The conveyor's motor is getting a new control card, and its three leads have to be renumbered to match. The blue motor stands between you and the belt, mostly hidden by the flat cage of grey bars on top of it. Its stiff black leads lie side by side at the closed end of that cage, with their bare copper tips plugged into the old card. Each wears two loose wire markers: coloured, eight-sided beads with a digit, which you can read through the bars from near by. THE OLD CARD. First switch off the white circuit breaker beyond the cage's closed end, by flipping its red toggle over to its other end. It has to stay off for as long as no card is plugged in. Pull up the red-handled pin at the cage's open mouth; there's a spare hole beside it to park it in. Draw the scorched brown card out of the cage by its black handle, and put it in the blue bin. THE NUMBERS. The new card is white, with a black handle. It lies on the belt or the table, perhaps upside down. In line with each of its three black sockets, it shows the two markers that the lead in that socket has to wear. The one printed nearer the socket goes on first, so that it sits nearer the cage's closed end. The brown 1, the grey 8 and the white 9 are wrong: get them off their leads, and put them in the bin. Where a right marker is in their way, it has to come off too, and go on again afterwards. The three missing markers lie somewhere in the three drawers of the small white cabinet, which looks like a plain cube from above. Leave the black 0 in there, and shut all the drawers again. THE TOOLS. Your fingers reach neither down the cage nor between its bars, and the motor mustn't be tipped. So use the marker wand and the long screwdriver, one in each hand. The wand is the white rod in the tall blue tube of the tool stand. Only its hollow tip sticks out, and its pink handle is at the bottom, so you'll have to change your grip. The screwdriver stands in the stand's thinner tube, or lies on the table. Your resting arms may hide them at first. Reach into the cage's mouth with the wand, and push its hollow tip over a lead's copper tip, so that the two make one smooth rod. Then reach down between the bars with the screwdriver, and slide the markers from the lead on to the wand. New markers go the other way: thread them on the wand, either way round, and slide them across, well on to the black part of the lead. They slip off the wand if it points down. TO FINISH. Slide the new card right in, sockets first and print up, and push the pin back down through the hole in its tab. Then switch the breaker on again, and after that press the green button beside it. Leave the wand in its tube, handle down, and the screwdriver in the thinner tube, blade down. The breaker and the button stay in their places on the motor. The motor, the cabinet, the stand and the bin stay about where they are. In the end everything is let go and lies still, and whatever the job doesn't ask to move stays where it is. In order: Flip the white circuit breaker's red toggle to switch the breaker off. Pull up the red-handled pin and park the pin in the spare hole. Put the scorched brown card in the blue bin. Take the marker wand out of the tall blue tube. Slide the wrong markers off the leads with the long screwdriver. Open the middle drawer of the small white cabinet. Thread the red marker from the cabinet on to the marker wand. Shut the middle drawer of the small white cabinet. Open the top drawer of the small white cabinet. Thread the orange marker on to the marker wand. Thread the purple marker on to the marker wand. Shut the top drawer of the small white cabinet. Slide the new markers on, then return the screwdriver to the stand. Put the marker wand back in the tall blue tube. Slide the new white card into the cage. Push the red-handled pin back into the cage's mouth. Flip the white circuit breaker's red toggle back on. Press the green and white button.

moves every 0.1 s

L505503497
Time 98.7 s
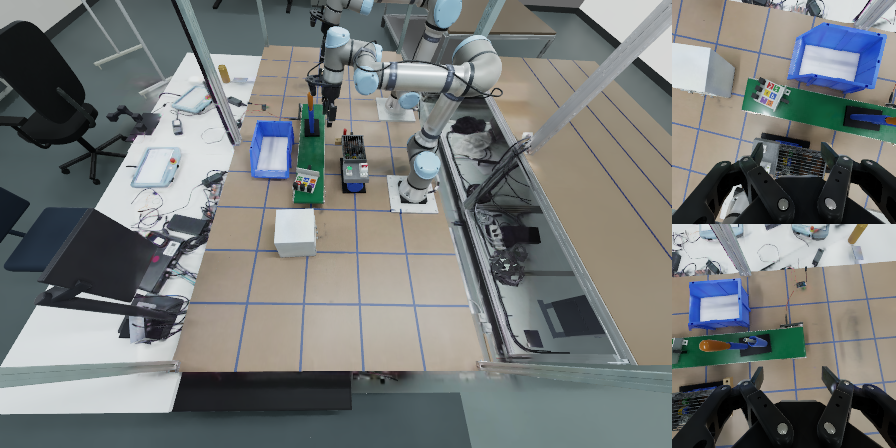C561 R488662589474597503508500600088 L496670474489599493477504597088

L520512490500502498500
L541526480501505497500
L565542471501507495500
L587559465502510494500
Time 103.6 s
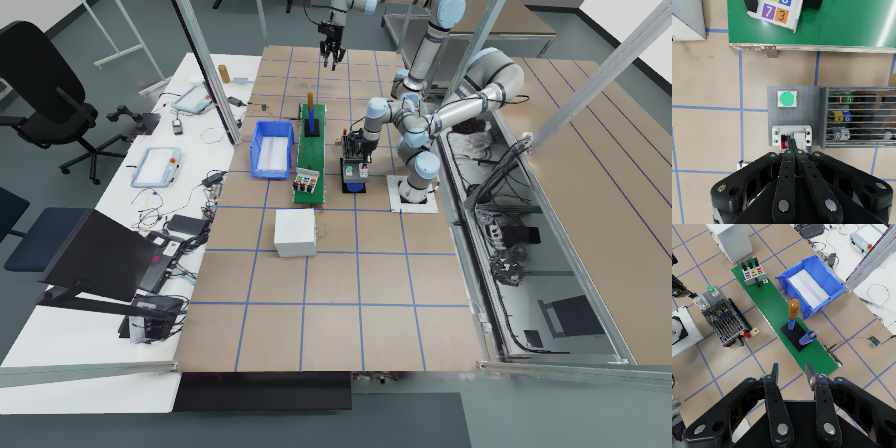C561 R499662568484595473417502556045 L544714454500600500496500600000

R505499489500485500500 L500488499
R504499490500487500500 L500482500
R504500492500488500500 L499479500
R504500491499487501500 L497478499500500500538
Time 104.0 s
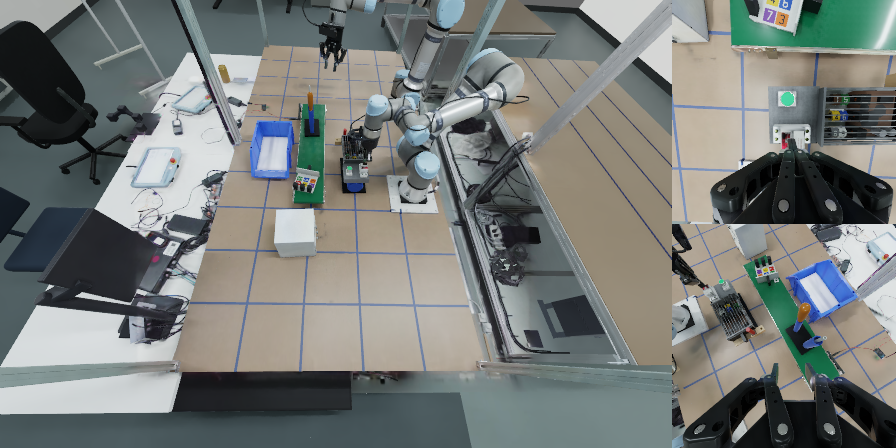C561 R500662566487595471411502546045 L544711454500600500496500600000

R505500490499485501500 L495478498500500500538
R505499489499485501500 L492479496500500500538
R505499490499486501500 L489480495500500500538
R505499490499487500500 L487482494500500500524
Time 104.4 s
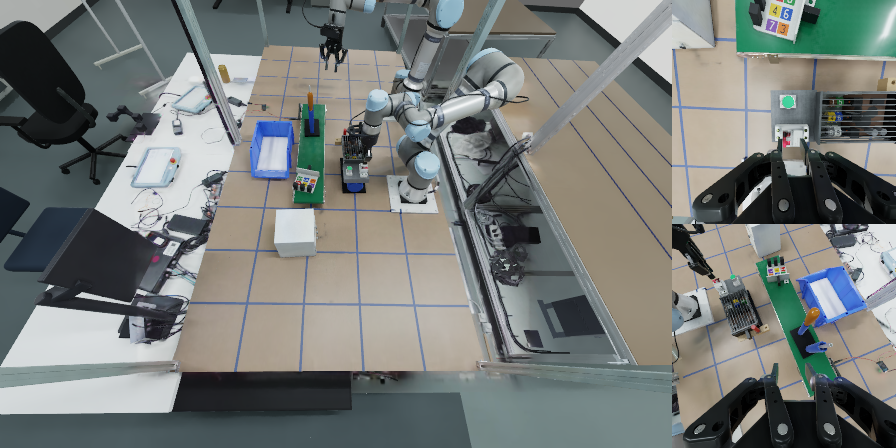C561 R501662563490595469406501535045 L542706453500600500496500600034

R504499492499489500500 L488485494500500499508
R503499493500491500500 L487485494
R503499494500493500500 L486485493
R502499495500494500500 L485485493
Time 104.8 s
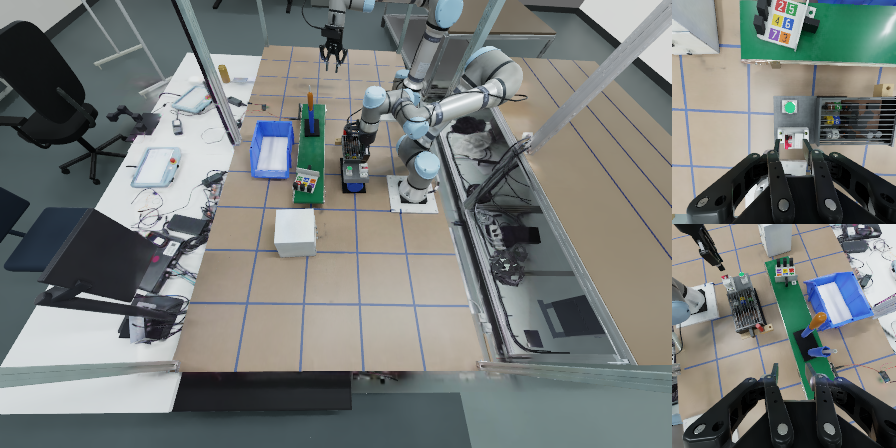C561 R502662562492594468404502528045 L539702452500600500496500600038

R502499495500494500500 L484484492
R502499496500494501500 L483484492
R502499496499494501500 L483484492
R502499496499494501500 L483484492
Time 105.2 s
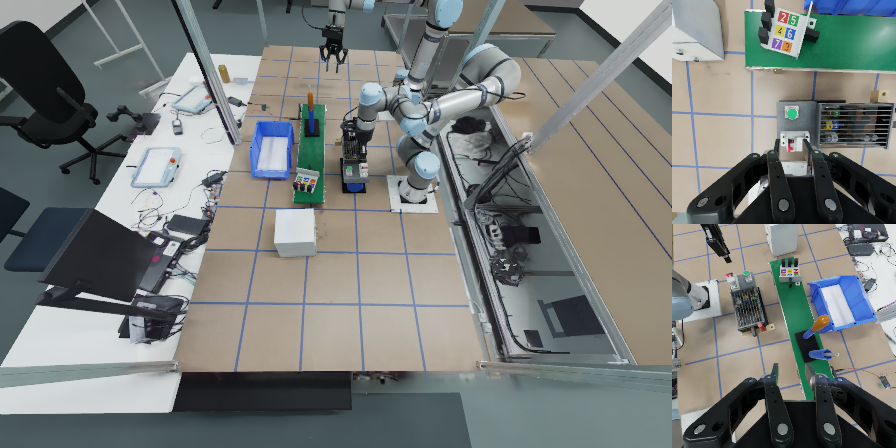C561 R503662561493594468403501523045 L535698450500600500496500600038

R502499496499496500500 L487487493
R502500496500496500500 L487487493
R502500496500496500500 L486487493
R502500496500495500500 L485486493
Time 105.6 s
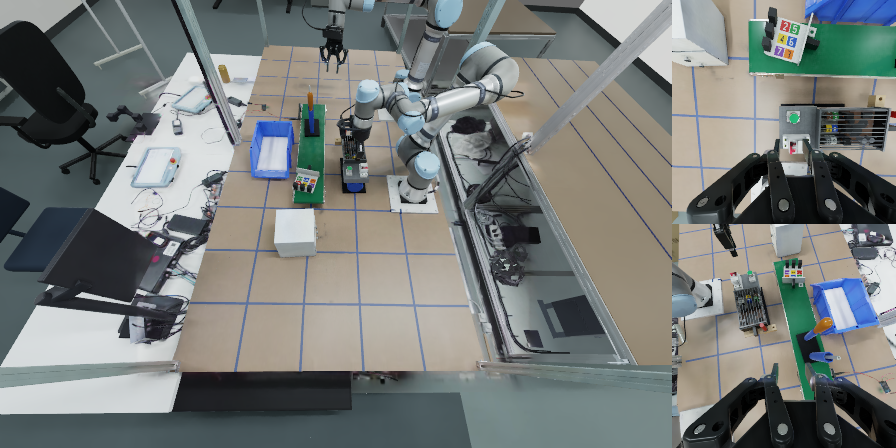C561 R503662560495594467402501520045 L532695449500600500496500600038

R502499496500495500500 L484485492
R502499496500494500500 L484484492
R502499496500494500500 L483483492
R502499496499494500500 L483483492
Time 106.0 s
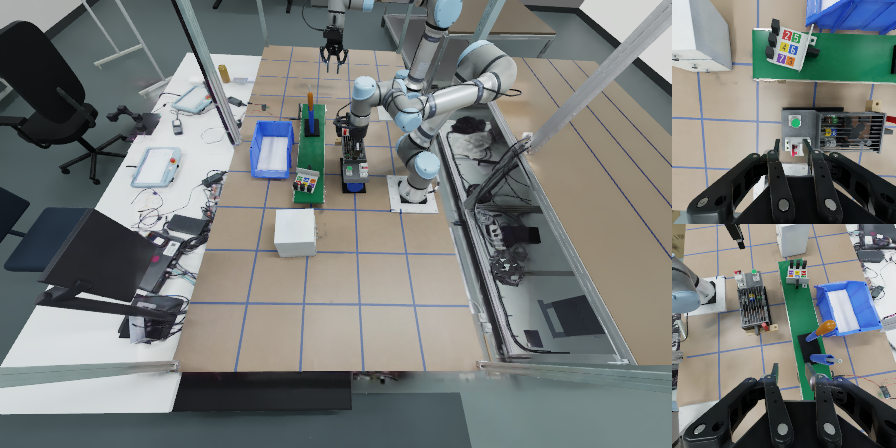C561 R503662559496594467401501516045 L528692447500600500496500600038

R501499496499496500500 L487487494
R501499496499496500500 L487487493
R501499496500496500500 L487487493
R502499496500495501500 L485486493
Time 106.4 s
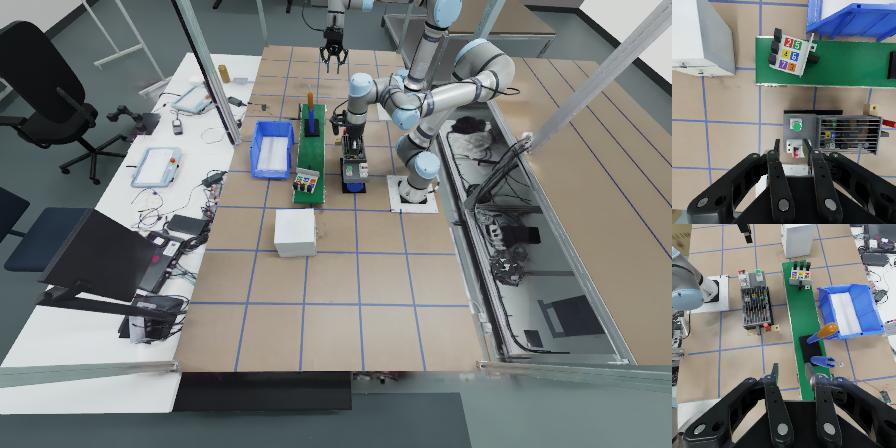C561 R504662558497594466401501512045 L524688445500600500496500600038

R502499496500495501500 L484485492
R502500496500494501500 L484484492
R502500496500494500500 L484484492
R502500496500495500500 L484485492
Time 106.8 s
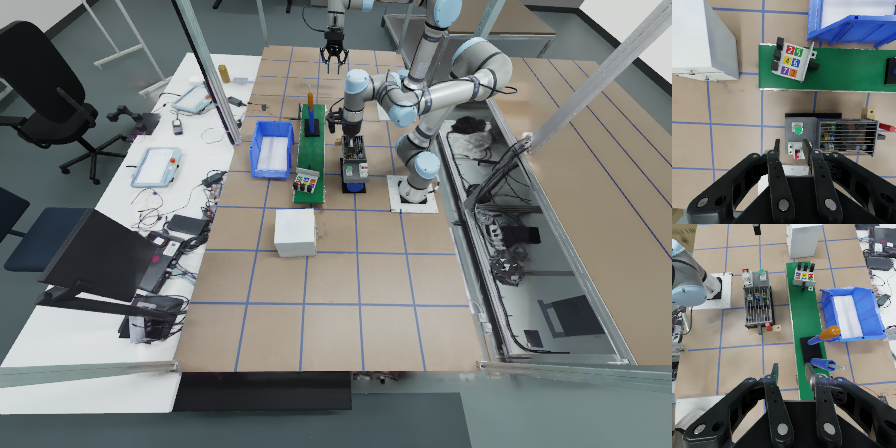C561 R504662558498594466400501507045 L520684443500600500496500600038

R501499496500496500500 L487487494
R501499497499496500500 L488488494
R501499497499496500500 L489489494
R501499497499496500500 L489490495
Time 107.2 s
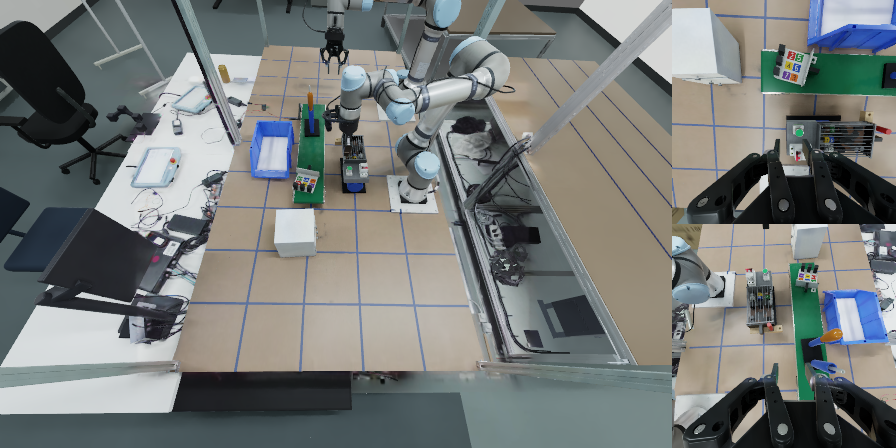C561 R505662557499594466400501504045 L518681442500600500496500600038

R501499497500496500500 L490490495
R501499497500497500500 L490491495
R501499498 L491492496
R501499498500498500500 L492492496
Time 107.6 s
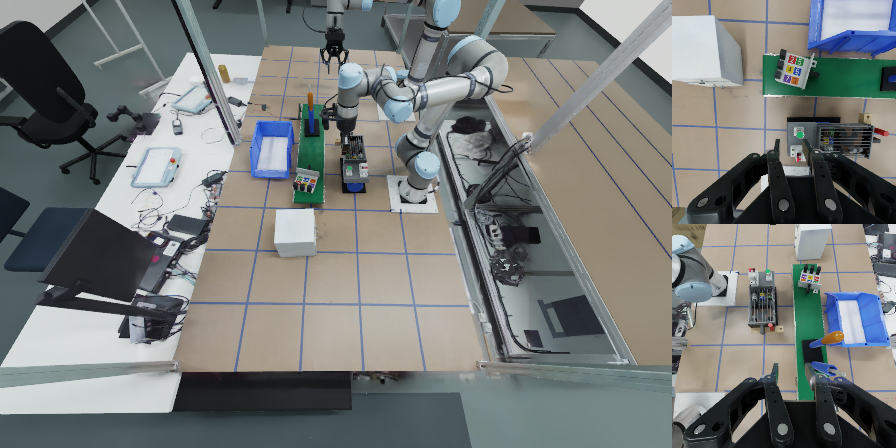C561 R505662556500594466400501501045 L515679441500600500496500600038

R501500498500498500500 L493493496
L494494497
R501500498500498500500 L495494497
L495495497
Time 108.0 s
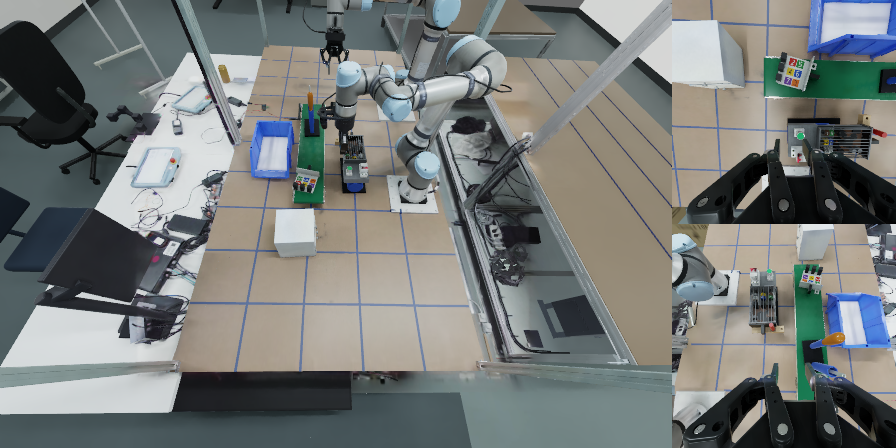C561 R505662556501594466400501500045 L513677440500600500496500600038

R501499499500498500500 L496496497
L496496498
R500499499 L496497498
L497497498
